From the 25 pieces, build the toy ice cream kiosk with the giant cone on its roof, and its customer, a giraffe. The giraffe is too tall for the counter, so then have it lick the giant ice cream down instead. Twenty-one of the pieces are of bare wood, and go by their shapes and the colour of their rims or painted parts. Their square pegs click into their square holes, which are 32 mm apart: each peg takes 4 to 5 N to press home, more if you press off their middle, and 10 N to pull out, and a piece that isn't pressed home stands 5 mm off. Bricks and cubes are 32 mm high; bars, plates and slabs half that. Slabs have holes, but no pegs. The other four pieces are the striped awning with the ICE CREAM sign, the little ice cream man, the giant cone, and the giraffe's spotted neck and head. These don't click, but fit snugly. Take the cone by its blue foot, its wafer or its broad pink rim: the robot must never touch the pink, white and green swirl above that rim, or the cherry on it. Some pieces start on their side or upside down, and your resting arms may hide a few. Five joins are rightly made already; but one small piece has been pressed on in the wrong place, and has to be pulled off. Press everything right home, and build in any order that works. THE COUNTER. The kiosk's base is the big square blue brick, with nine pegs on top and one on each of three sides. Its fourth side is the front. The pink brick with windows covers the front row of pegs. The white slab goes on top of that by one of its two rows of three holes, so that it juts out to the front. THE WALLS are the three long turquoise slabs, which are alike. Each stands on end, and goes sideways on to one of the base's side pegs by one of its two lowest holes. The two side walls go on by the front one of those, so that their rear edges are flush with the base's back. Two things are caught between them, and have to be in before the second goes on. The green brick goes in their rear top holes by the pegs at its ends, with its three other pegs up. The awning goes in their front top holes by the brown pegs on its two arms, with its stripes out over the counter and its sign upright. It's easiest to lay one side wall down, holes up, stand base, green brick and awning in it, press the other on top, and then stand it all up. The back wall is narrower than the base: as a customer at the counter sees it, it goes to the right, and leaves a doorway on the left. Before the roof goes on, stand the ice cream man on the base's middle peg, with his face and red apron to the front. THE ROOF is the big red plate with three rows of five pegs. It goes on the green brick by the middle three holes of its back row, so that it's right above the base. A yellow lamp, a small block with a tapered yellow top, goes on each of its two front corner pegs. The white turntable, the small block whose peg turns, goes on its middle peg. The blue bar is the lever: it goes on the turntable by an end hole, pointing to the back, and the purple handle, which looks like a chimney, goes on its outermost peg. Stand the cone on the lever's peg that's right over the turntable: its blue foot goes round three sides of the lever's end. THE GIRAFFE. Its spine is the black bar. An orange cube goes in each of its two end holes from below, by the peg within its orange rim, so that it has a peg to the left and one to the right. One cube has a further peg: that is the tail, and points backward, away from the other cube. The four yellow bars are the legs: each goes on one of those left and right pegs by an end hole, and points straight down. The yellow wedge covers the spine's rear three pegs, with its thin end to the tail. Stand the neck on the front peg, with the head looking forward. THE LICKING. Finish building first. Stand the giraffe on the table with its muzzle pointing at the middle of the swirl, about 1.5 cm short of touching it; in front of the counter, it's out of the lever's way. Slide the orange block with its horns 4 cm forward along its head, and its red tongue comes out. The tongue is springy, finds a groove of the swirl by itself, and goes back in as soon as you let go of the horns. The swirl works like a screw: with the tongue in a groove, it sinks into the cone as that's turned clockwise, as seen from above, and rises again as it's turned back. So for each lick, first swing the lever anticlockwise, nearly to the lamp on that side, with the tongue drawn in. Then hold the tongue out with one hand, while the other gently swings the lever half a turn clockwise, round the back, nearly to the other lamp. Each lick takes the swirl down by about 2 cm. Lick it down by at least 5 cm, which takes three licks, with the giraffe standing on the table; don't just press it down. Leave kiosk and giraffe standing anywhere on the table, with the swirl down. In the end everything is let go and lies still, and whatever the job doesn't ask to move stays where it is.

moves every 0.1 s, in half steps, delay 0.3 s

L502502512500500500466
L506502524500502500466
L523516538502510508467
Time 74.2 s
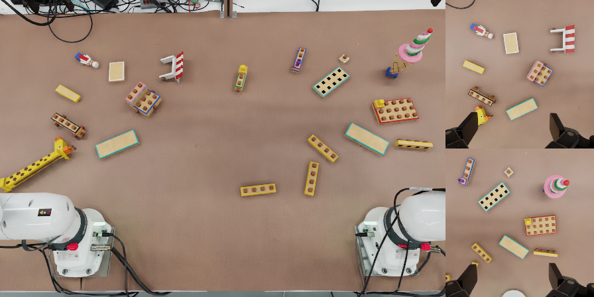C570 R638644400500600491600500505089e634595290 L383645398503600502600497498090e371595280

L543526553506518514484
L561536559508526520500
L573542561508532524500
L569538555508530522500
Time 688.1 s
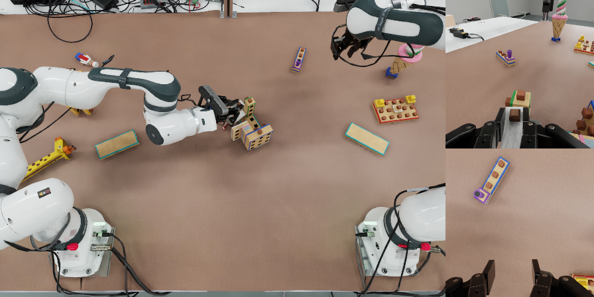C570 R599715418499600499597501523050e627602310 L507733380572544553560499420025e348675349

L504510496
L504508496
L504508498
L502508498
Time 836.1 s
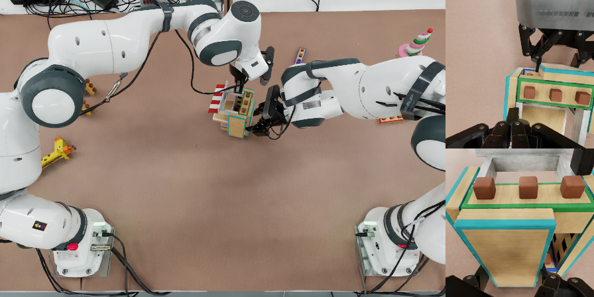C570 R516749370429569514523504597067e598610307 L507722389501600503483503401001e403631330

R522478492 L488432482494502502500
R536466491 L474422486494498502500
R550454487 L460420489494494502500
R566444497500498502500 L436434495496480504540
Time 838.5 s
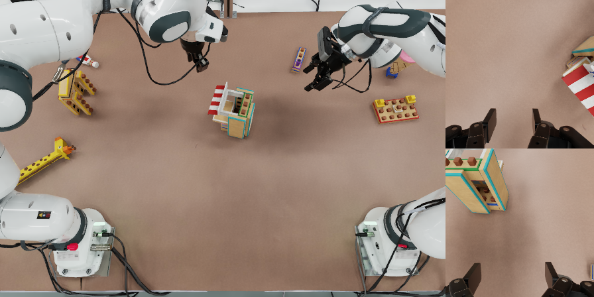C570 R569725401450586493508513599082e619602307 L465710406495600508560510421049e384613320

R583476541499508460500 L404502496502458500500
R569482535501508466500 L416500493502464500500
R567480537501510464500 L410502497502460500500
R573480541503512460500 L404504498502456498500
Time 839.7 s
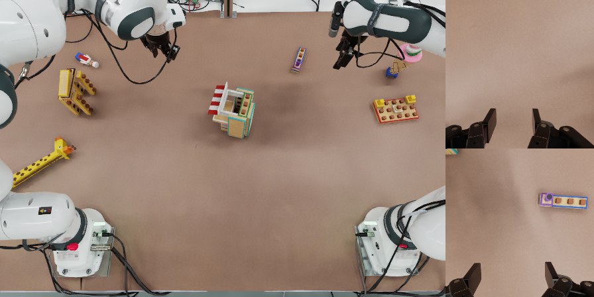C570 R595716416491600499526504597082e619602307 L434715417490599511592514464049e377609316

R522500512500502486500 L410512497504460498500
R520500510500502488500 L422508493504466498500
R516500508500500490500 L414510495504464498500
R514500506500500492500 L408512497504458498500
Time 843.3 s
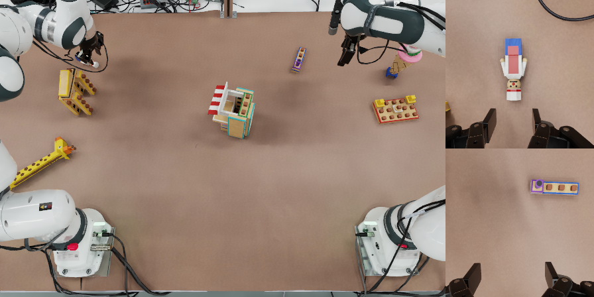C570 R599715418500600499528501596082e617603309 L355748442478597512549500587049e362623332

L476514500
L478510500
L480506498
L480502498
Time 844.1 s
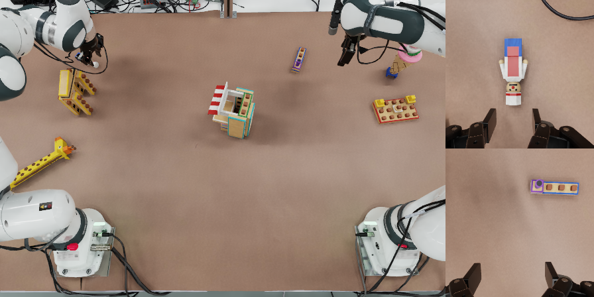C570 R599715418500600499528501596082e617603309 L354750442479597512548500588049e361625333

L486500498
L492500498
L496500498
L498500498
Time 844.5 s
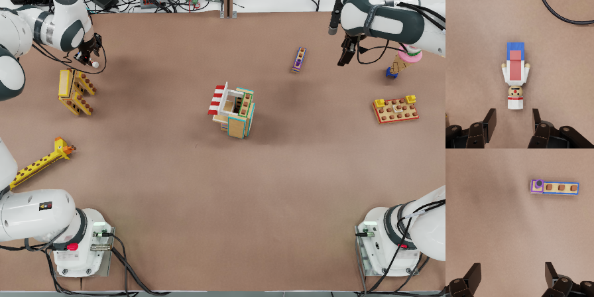C570 R599715418500600499528501596082e617603309 L352750442478597512547500588049e361625333

L496500498
L498500498
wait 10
L498506500496500500500
L496510504492498498500
L492522504492498498500
L492528506492498498500
L496530506494500498500
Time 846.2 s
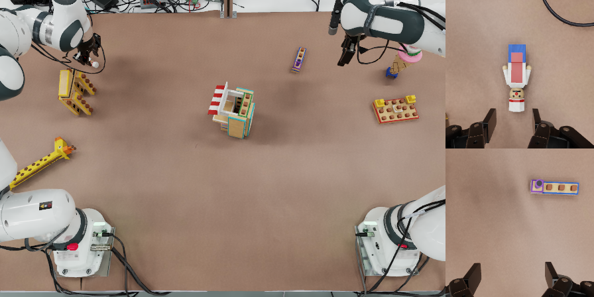C570 R599715418500600499528501596082e617603309 L351751442478597511547500588049e360625334

L498528504
L498524506
L498520506
L496516508
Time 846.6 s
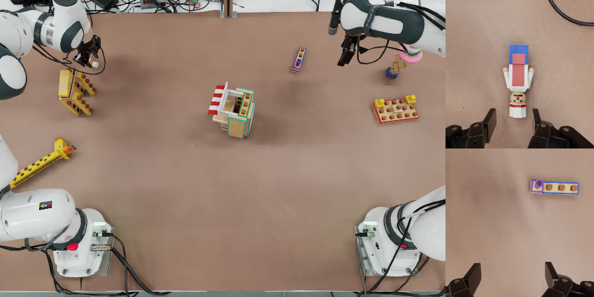C570 R599715418500600499528501596082e617603309 L350755443479597509546502589049e360628335

L496516508
L496512508
L496508508
L498504508
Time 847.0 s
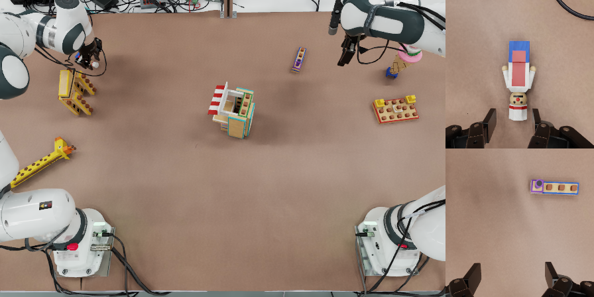C570 R599715418500600499528501596082e617603309 L350758442479597508546502589049e359630336

L498502508
L498500508
L498500506
L498500504
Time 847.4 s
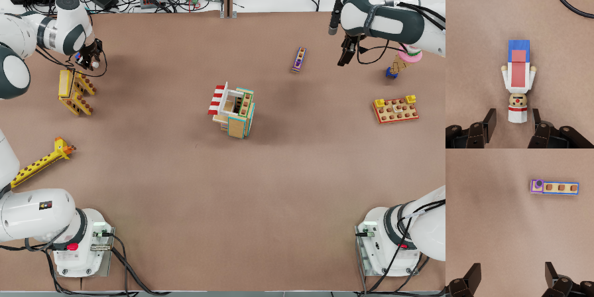C570 R599715418500600499528501596082e617603309 L350759443479597508545502589049e359630337

L498500504
L498500504
L498500504
L498500504
L498500504498502500491
L498500502498502500491
L498502500498502500491
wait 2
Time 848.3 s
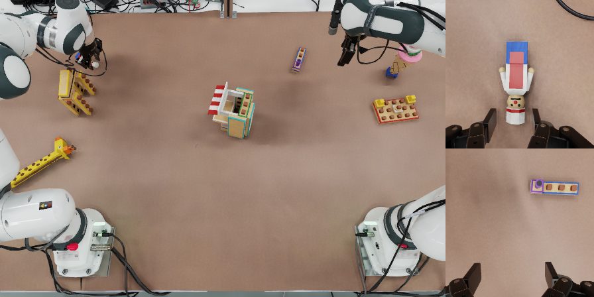C570 R599715418500600499528501596082e617603309 L350759444479597509546502589041e359631337

hold
hold
hold
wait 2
L502498498498500500460
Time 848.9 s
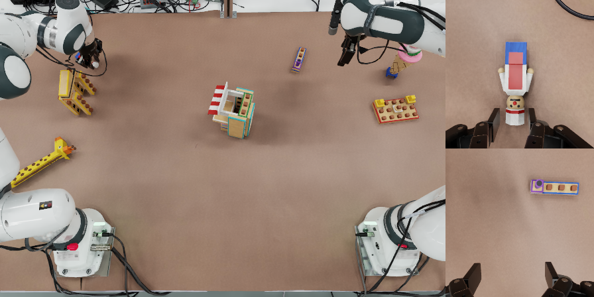C570 R599715418500600499528501596082e617603309 L349759444479597509546502589040e359631337

L502498498500500500460
L504498498500500500462
L504498498500500500477
L504498498500500500477
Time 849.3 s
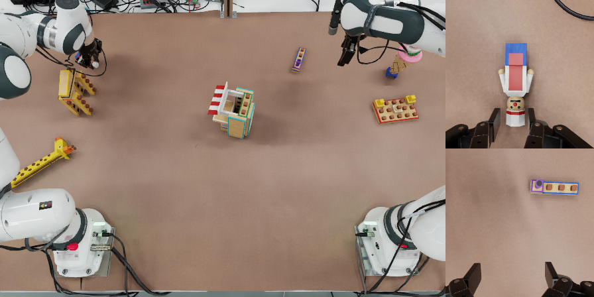C570 R599715418500600499528501596082e617603309 L349759444479597508547502588023e359631337

L504498498500500500477
L504498498
L504498498
L504498498
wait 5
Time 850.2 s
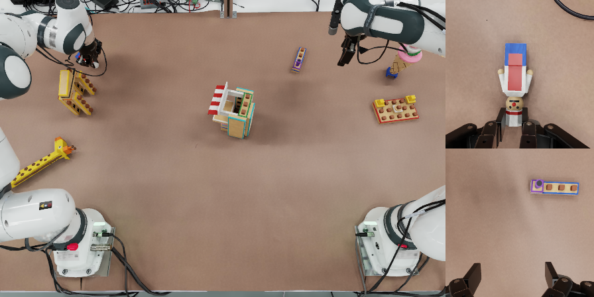C570 R599715418500600499528501596082e617603309 L349759444479597509547502588023e359631337

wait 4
L500486496
L502472496
L520456480496498496490
L537442463490498492490
L557444443484500486490
L569450429482502484490
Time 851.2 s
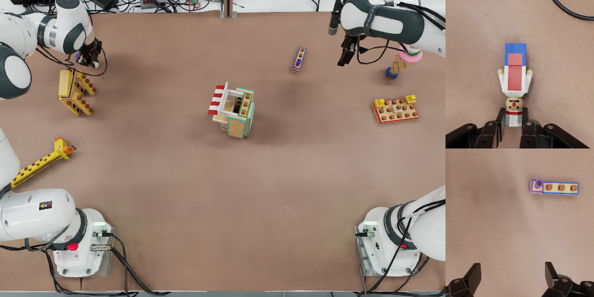C570 R599715418500600499528501596082e617603309 L350757444479597509546502589023e360630337

L575460419482504482490
L551474435486504486490
L549476435486504484490
L551476433484502482490
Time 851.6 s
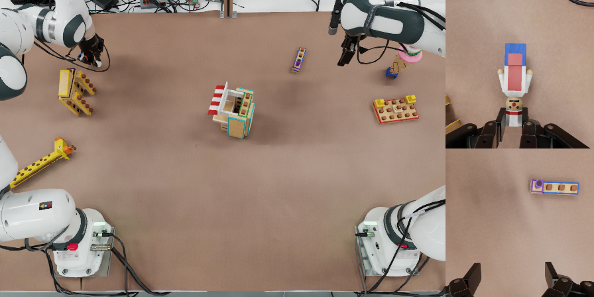C570 R599715418500600499528501596082e617603309 L359750438486599501546506589023e361625334

L561474425482502480490
L545476443488502486490
L547474441488502486490
L553472435486502484490
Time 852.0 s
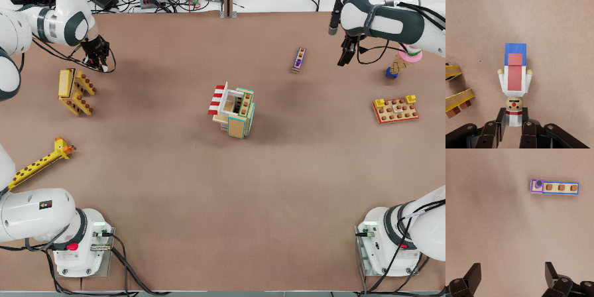C570 R599715418500600499528501596082e617603309 L368748429494600493547509588023e361622331

L563470427484504480490
L545474443488504486490
L545472441490502486490
L551472435488502484490
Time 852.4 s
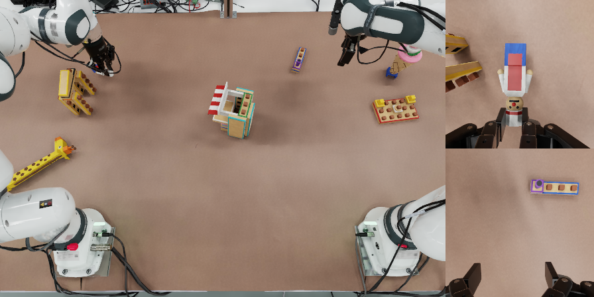C570 R599715418500600499528501596082e617603309 L376746422501599486548512587023e361619328

L561470427486502480490
L543474441488502486490
L545474441488502486490
L549472437488502484490
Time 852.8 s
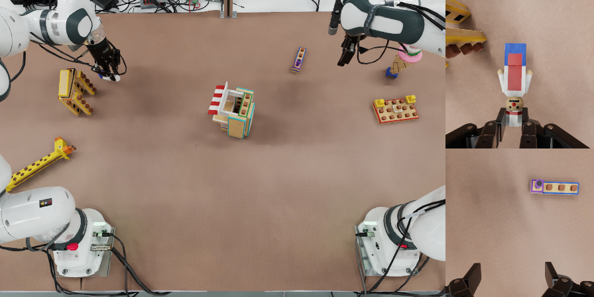C570 R599715418500600499528501596082e617603309 L385744414509598480549513586023e362617326

L561470429486504480490
L543474445490502484490
L543474443490502484490
L547474439490502484490
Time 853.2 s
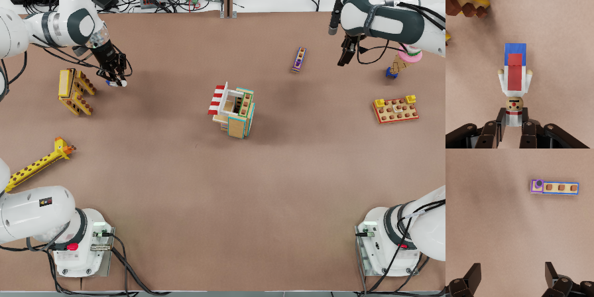C570 R599715418500600499528501596082e617603309 L393741406517595473551515585023e362615324

L557472429488502480490
L541476445492502486490
L543476443492502486490
L547474439490502484490
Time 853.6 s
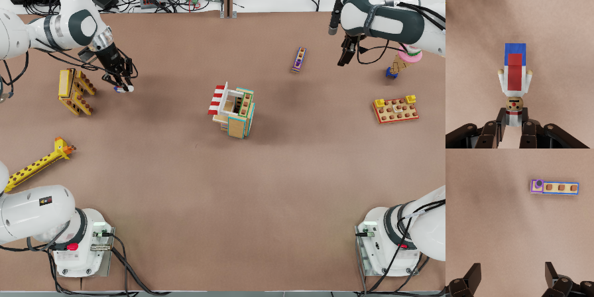C570 R599715418500600499528501596082e617603309 L402739399525591467552516584023e362613322

L557472429488502480490
L541478445492500486490
L541478443492500484490
L547478439490500482490
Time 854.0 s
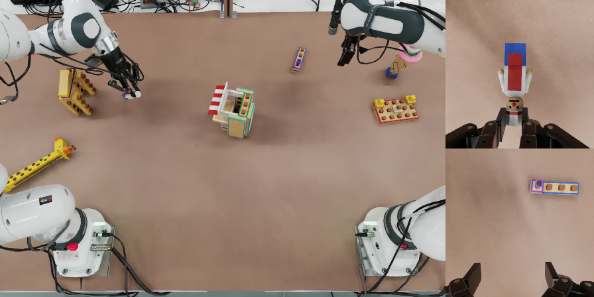C570 R599715418500600499528501596082e617603309 L411737391532587462554516583023e363612320

L555474431490500480490
L539480445492500486490
L541480443494500486490
L545478439492500484490
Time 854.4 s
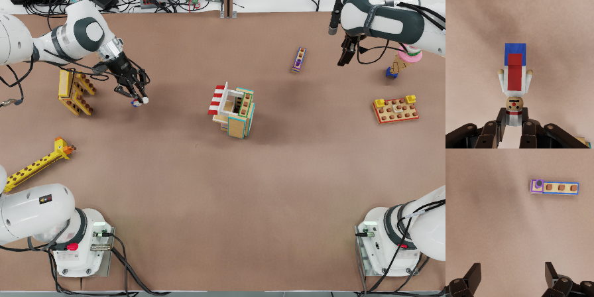C570 R599715418500600499528501596082e617603309 L419735384540581457555516582023e363611319

L555476431492500480490
L539480445494500486490
L539480445494500486490
L545480443494498484490
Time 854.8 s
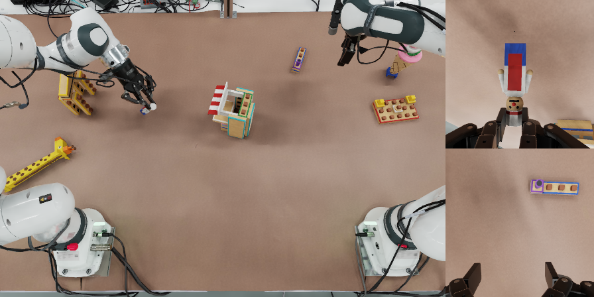C570 R599715418500600499528501596082e617603309 L428734376547575453556515581023e363610318

L555478433492498482490
L539482447496498486490
L539484445496498486490
L543484445498496484490
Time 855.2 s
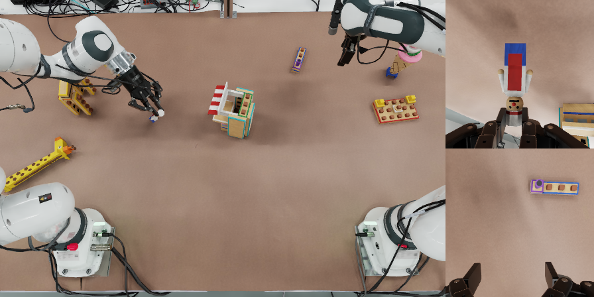C570 R599715418500600499528501596082e617603309 L437732368554568450557514581023e364610317

L553484437496494482490
L537490451498496488490
L539492449500496490490
L545492449500494488490
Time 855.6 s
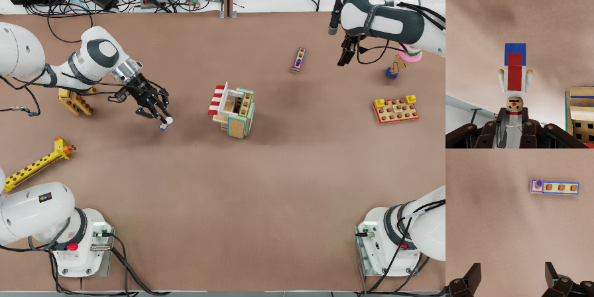C570 R599715418500600499528501596082e617603309 L445730360561559447557513581023e364609317

L557490441500494484490
L539494453502494490490
L541496451500494490490
L545494449500492488490
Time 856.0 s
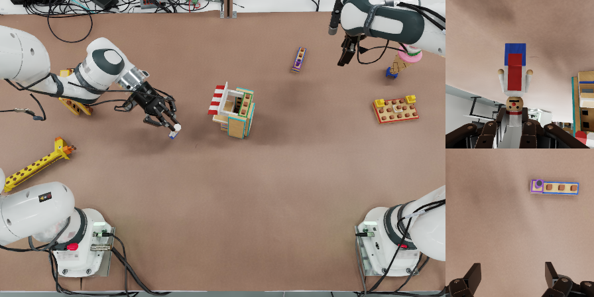C570 R599715418500600499528501596082e617603309 L454729352567552447557511582023e365609316

L555494441500492484490
L541498455502494488490
L543500453500494488490
L549498451500492486490
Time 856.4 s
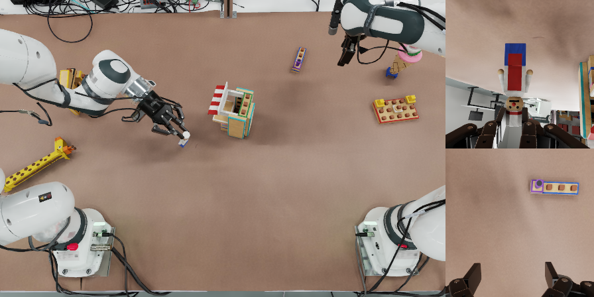C570 R599715418500600499528501596082e617603309 L462728345572545448555509583023e366608316

L561496443498490482490
L547500455500494488490
L551504453498494486490
L553502457498492486490
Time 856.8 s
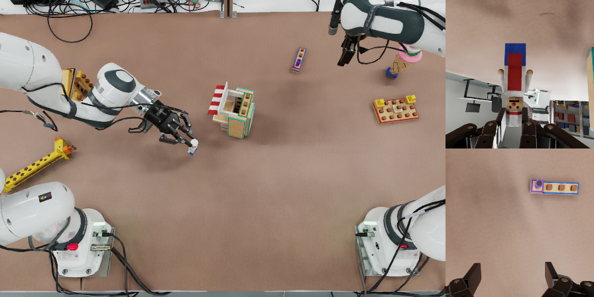C570 R599715418500600499528501596082e617603309 L469727337577539450552506585023e367608316

L553502461498492484490
L549508459498494486490
L545510465498494488490
L540510471500494488490
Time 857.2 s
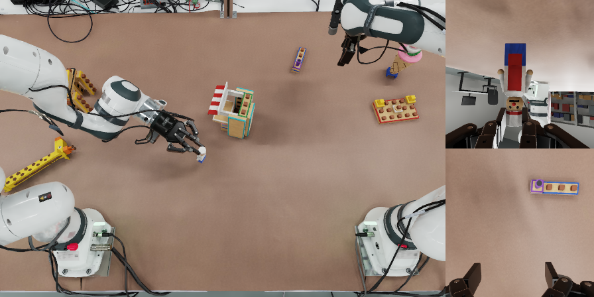C570 R599715418500600499528501596082e617603309 L476727330581533452550504587023e367609317

L532506479500496490490
L526508482500496494490
L522508486
L522510486
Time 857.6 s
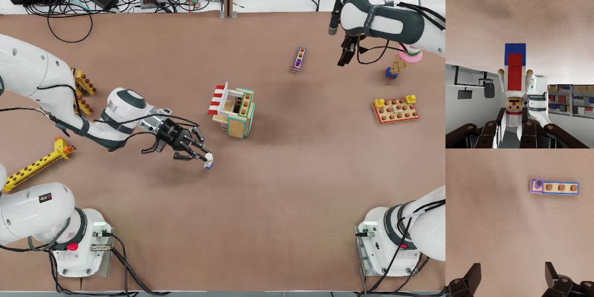C570 R599715418500600499528501596082e617603309 L481729326584528454547502588023e367612321

L520508486
L516510488
L514512492
L512512496
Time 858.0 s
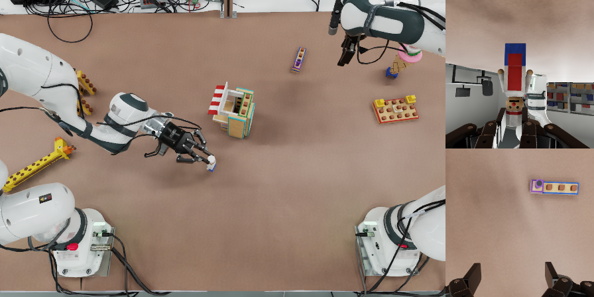C570 R599715418500600499528501596082e617603309 L483730325585527455546502589023e367614323

L512512496
L510508498
L510506500
L510504500
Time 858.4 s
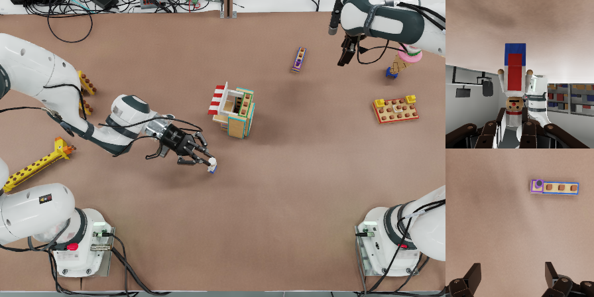C570 R599715418500600499528501596082e617603309 L483732324585527455547502588023e367615324

L510502502
L510502502
L510502502
L510502502
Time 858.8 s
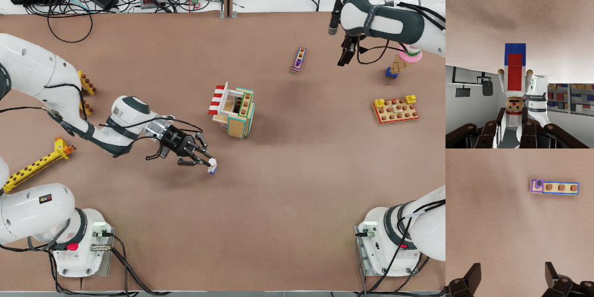C570 R599715418500600499528501596082e617603309 L483732323585527455546502589023e367616325

L510502502
L510500502
L510498502
L510496500
L508496500
L508496500
L506494500
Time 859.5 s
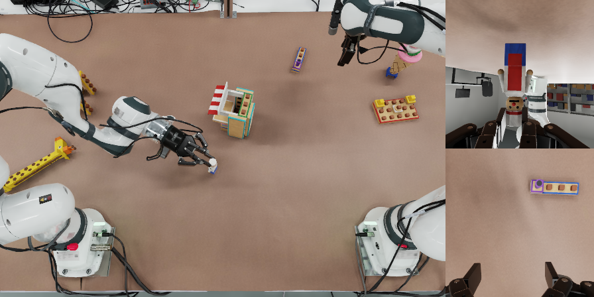C570 R599715418500600499528501596082e617603309 L483733324585527455546502589023e366616326

L506494500
L506494500
L506494500
L506494500
L504496502
L502496502
hold
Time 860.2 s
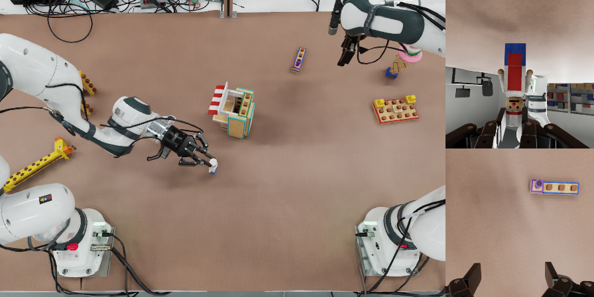C570 R599715418500600499528501596082e617603309 L484733323585527455546501589023e366617326

hold
hold
R490498498500500500468 L498510502
R480494494500500500468 L498522502
R452488481500502500468 L500526502
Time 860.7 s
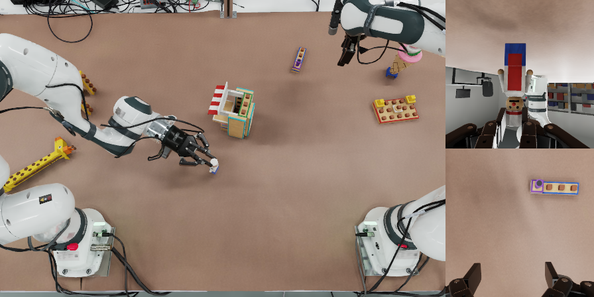C570 R599715418500600499528501596082e617603309 L484732323585527455547501588023e366617327

R428482469500504500485 L500528500
R413478461 L500526500
R409478459500506498500 L498522500
R413478459500506496500 L498518500
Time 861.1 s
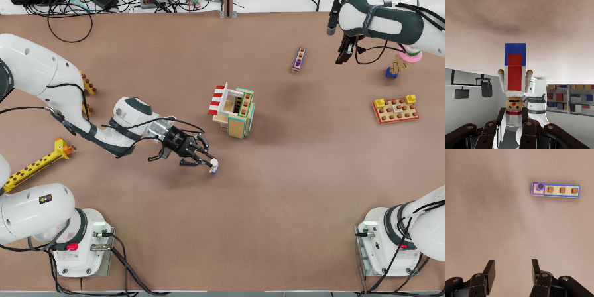C570 R594714417499600499529501596050e617603308 L484735323585527456546501589023e366618328

R444484469 L498514500
R446486469 L496514500
R444486469502504496500 L496514500
R431484465502504496500 L496514500
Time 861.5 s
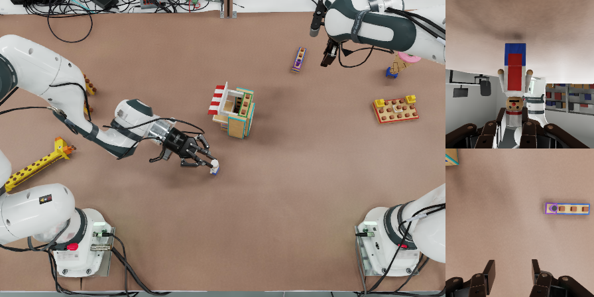C570 R580711412498600499530502595050e615602305 L485736324586526456545502589023e365621330

R446488471 L496512498
R443488467500504496500 L494512498
R443488465500506496500 L494512498
R433488459500506496500 L494514498
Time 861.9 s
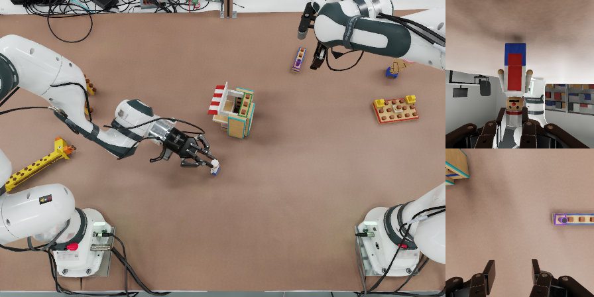C570 R570710407498600499531501595050e614602303 L485737324586526456545502589023e365621331

R448488469502504496500 L494514498
R445488467502504494500 L496512498
R443490463502504494500 L496512498
R433490457500504494500 L496512498
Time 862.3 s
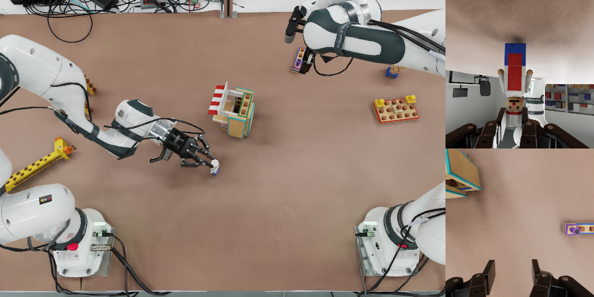C570 R560709402498600499533502594050e613601301 L485737324586526456545502589023e365621331

R451492467 L494512498
R449492465502504496500 L494510498502504502521
R447492463502504496500 L494510498502504502521
R437494453502506496500 L494510498502504502521
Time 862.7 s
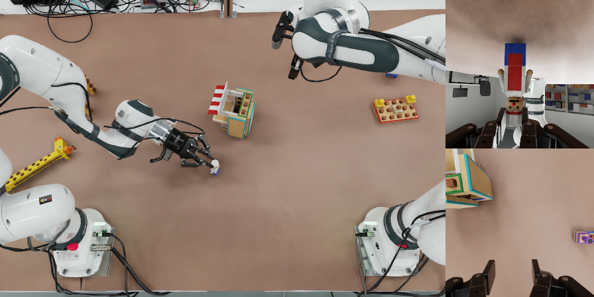C570 R550708395498600498534502594050e612601299 L485737324586526456545502589023e366622331

R451494463502504496500 L494510498502504500512
R451496459502504494500 L492508500
R449498457502504494500 L490506500
R441498449502506494500 L488504500
